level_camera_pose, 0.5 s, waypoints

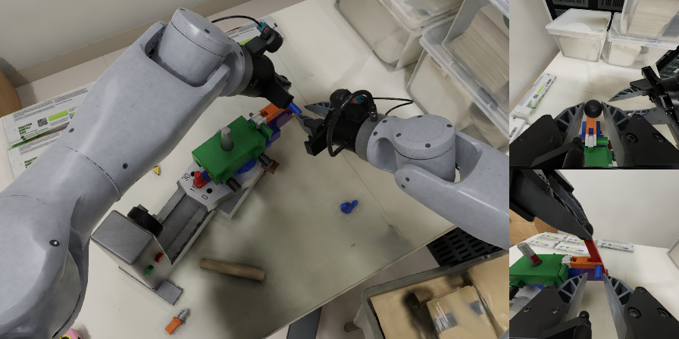R 89 645 448, -59 49 65, 74 1 67, 24. L 44 596 472, 50 74 45, 67 0 -74, 28. Camera 809, 0 89 46, 100 0 0
R522661362441549565574501567024 L511649368550574545567500426028

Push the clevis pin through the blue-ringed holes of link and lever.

R523662362442549565575500566026 L511648368551573546567500426000
